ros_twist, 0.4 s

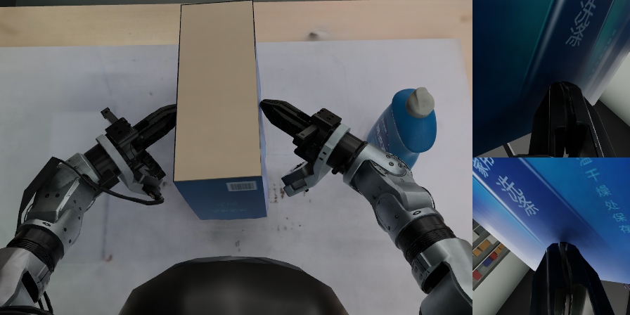R 385 -26 148, 59 81 -8, -59 50 64, 0. L 379 96 138, 67 -75 -4, 68 63 -38, 0. Camera 80 10 784, 34 1 -94, 2 -100 0

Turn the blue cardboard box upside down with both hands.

right_twist: {linear: {x: -0.003, y: 0.002, z: -0.002}, angular: {x: -0.02, y: 0.01, z: 0.00}}
right_gripper: {position: 0.000}
left_twist: {linear: {x: 0.001, y: 0.000, z: 0.002}, angular: {x: 0.00, y: 0.00, z: 0.01}}
left_gripper: {position: 0.000}
